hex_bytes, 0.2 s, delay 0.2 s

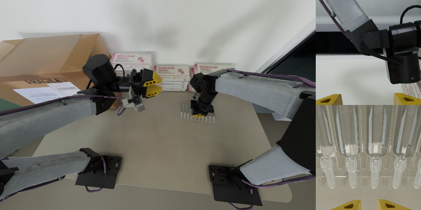R 195 505 202, -2 98 -17, 99 -1 -14, 13. L -8 268 226, 100 1 -5, -1 100 -2, 39. Camera 555, -3 88 47, 100 4 0

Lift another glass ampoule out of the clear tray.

800800800800800800DC2800800800800800800940
